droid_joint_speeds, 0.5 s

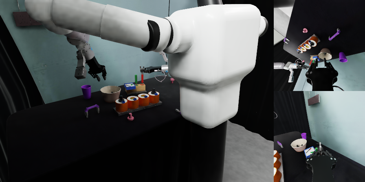R joints 50 39 -70 -57 64 -19 27, 634 -123 157, 68 72 -14, 73 -68 3, 7. L joints -120 51 129 -88 86 -48 27, 473 227 209, 18 -43 -89, 63 74 -23, 29. Camera -438 532 525, 80 -46 -39, -50 -87 -1

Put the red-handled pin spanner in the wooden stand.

[-0.01, -0.01, 0.00, 0.02, 0.02, 0.00, 0.01, 1.00, 0.00, 0.00, 0.00, 0.00, 0.00, 0.00, 0.00, 0.58]
